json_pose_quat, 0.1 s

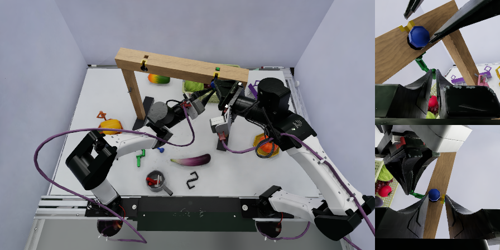R 280 -76 406, 54 81 -24, 4 26 96, 31. L 325 -73 340, 38 -83 41, -65 -56 -52, 9. Camera -172 21 944, 51 -1 -86, 0 -100 1
{"right": {"position": [0.280, -0.076, 0.406], "rotation": [0.211, 0.185, 0.765, 0.580], "gripper": 0.031}, "left": {"position": [0.325, -0.073, 0.340], "rotation": [0.221, 0.350, -0.415, 0.810], "gripper": 0.009}}

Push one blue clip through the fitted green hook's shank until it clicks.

{"right": {"position": [0.270, -0.072, 0.400], "rotation": [0.179, 0.177, 0.773, 0.582], "gripper": 0.030}, "left": {"gripper": 0.000}}
